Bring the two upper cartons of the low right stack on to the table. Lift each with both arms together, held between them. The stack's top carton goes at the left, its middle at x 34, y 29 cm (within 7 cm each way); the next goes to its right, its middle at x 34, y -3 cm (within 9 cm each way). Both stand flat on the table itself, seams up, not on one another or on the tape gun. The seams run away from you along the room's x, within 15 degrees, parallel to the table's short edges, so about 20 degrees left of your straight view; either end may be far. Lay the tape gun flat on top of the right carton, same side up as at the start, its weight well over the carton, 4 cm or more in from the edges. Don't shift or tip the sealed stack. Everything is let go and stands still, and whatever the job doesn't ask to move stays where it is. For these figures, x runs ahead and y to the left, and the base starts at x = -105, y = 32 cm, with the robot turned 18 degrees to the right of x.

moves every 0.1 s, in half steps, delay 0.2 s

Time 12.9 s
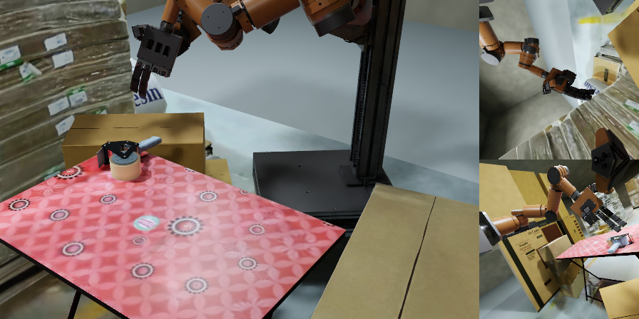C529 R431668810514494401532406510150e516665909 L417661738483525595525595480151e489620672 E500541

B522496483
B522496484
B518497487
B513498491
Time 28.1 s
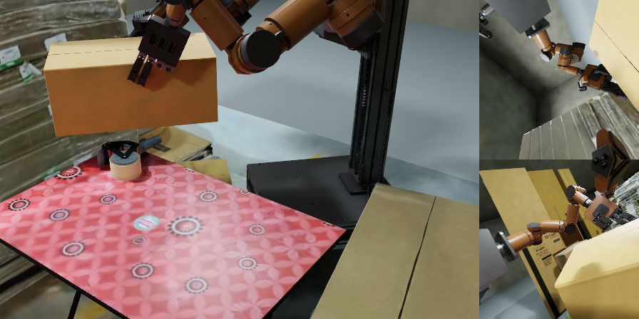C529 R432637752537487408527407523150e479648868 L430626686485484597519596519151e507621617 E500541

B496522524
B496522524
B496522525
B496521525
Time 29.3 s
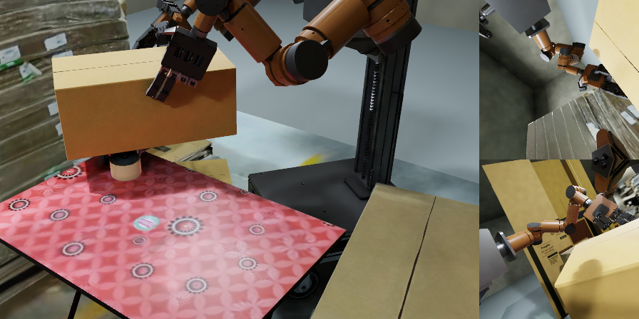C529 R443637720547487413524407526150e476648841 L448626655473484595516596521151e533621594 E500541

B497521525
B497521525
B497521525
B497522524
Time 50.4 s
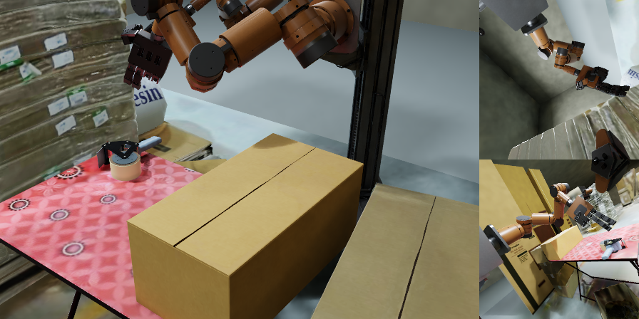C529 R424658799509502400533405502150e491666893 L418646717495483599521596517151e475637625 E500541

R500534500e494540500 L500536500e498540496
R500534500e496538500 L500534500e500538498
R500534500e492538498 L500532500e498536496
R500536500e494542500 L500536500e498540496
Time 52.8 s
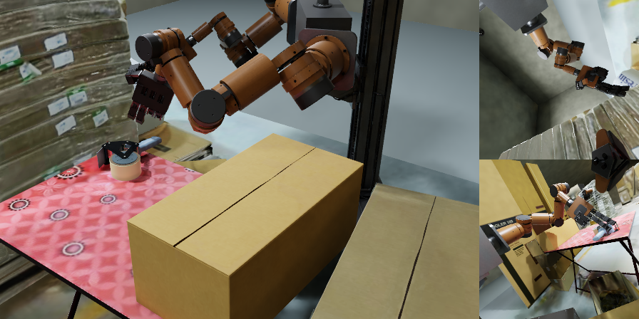C529 R424691799509502400533405501150e491699893 L418679717495483599522596517151e475670625 E500541

R500506500e494510500 L500506500e498510498
R500506500e492512498 L500506500e498508496
R500504500e492512498 L500504500e496508496
R500506500e490512498 L500504500e496510496
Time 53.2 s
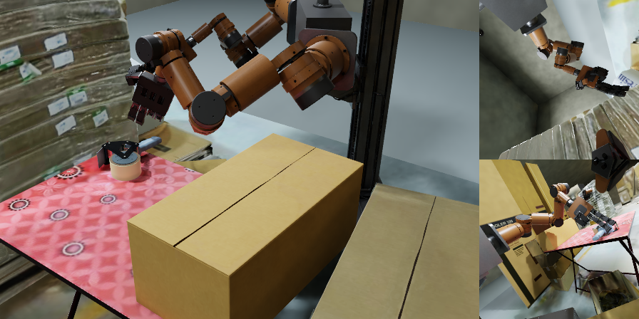C529 R424692799509502400533405501150e491700893 L418680717495483598522596517151e475671626 E500541

R500508500e496512502 L500508500e500512496
Re498506500 L500504500e500506496
Re498504500 Le500504496
Re496504500 Le500504498
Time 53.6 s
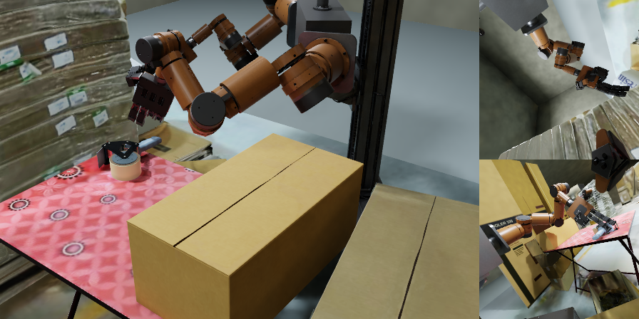C529 R424693799509502400533405501150e491701893 L418680717495483599522596517151e475672626 E500541

Re496504500 Le500504498
Re496504500 Le500504496
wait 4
R510510504 L510514510496498500500
R520522508 L522524522490496502500
R538546512500498502500 L538546542482492500500
R552566516 L552568558476490496500
R560588521 L559586567472490496500
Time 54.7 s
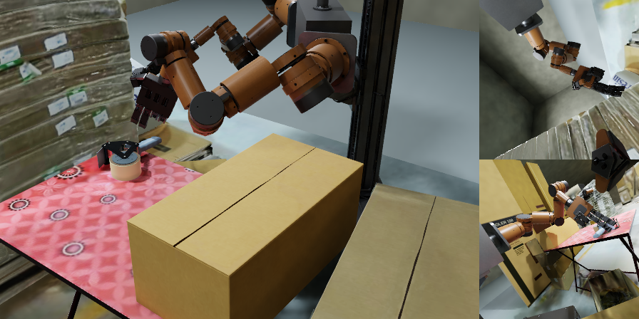C529 R428696800510501400533406502150e494704895 L421685719491489599521597512151e475673630 E500541

R562600521502498498500e588556541 L561600569472488498500
R556612517e594552541 L555612559478492498500e515524572
R550620515 L547620547482494498500e521532552
R532626510 L530624522488498498500
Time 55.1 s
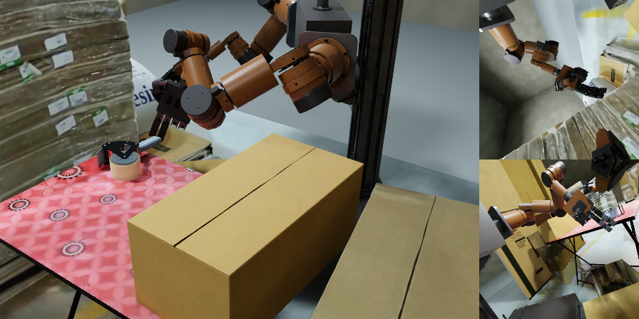C529 R440715803511501401534406502150e508714904 L433706732481510598523597495151e477678647 E500541

R516630506502498498500 L518624508
R506626504 L508624500
R502624504e536512500 L504622500
R502614502e530512492 L504612498
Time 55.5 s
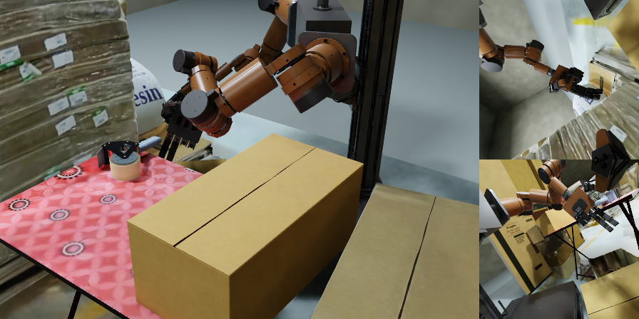C529 R446738806511501401533406503150e522719912 L438729739480516597524597489151e480686653 E500541

R502606502 L504606498
R500590502 L504590498
R502578502 L504578498
R502554500 L502556500
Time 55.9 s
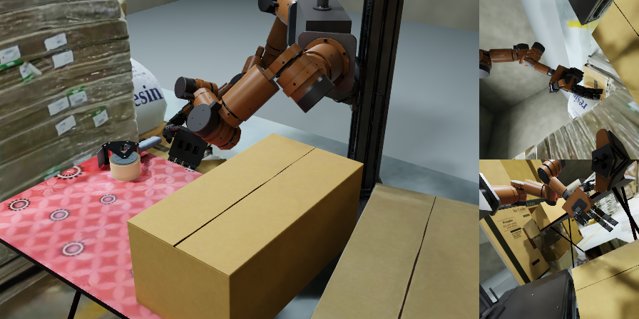C529 R446765806511501401533406503150e528721911 L438756739480516597524596489151e488697651 E500541

R500538500 L502538500
R500518500 L500518500
R500504500 L502504498
hold
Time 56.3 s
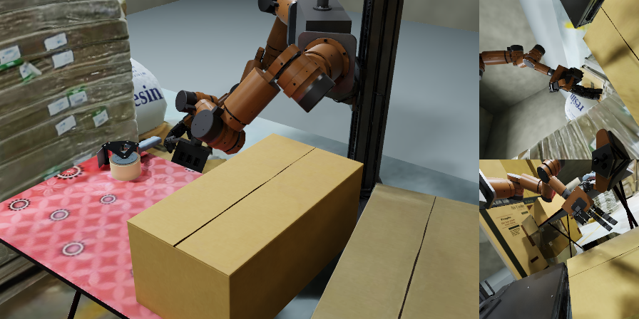C529 R446776806511502401533406502150e528721908 L438767739480516597524596489151e491701651 E500541

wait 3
R502514496 L500514498
R502526494 L500528496500498500500
R502546490 L502548496
R502564488 L504564498
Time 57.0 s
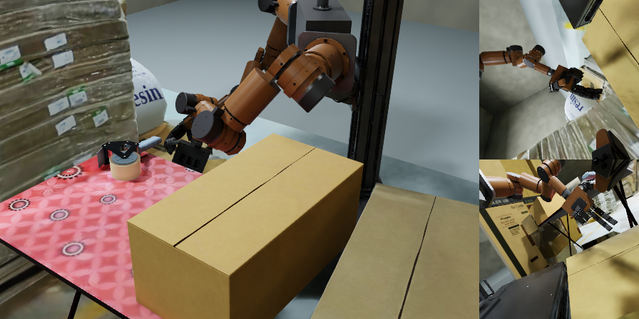C529 R446778806511501401533406502150e528721907 L438769738480516597524596489151e492702651 E500541

R502568490 L504568500
R502568490 L502568502
R502550488 L502552504
R502534486 L502534508
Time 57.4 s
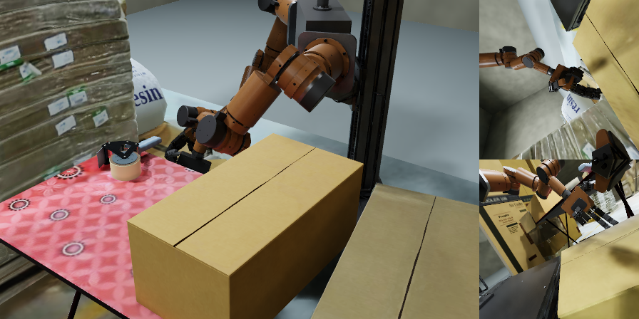C529 R446790804510501401533405503150e526722900 L438780738479516596524596489151e496705653 E500541

R504516482 L498516514
R504502478 L498504520
R504500474 L498500524
R504500472 L498498524
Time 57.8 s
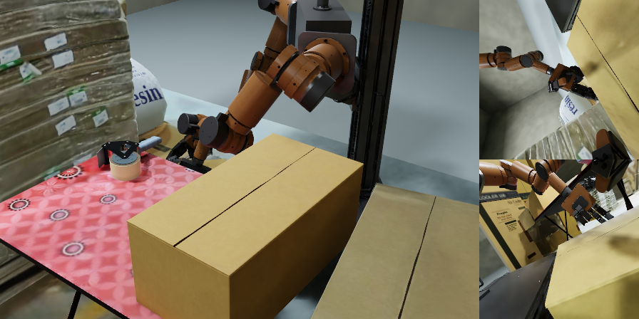C529 R447798801511502401533406502150e525722892 L438789740479517596524596488151e498707657 E500541

R504500474 L496498524
R504500476 L496500522
R502500482 L498498518
R502500488 L500498512
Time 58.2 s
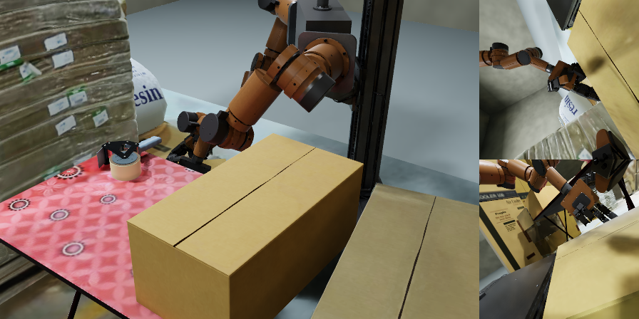C529 R448798795511502401533406502150e526721886 L437789745479517596524596488151e499705663 E500541

R502498494 L500498508
L500498504
hold
hold
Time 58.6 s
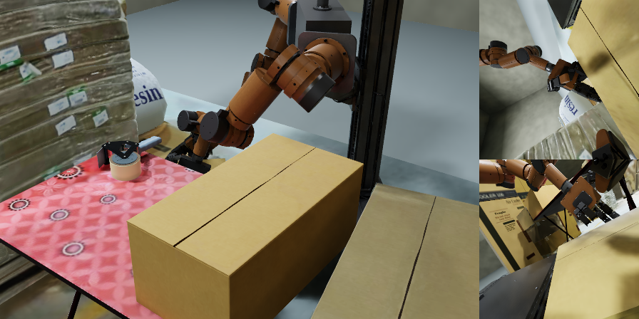C529 R448798793511502401533406502150e526721884 L437789747479517596525596488151e499705666 E500541

hold
R500494498500496500500 L500492502
R500488498 L500484502
R500472500 L498468502
R502458500 L498456502
R500444500 L498444502
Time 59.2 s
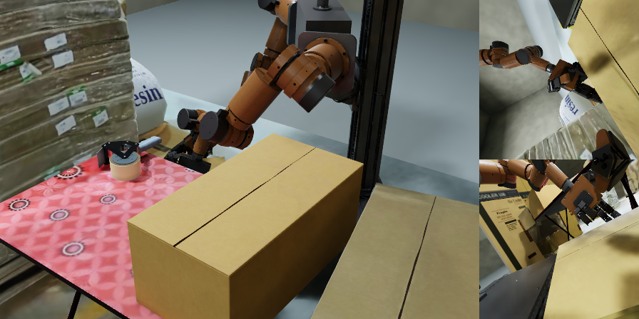C529 R448795793513502401533406502150e525721887 L437786747479517596525596488151e498704665 E500541

R500434500 L500434502
R500422500 L498422502
R500416500e496498536 L496414502
R494408500e490496530 L492408502
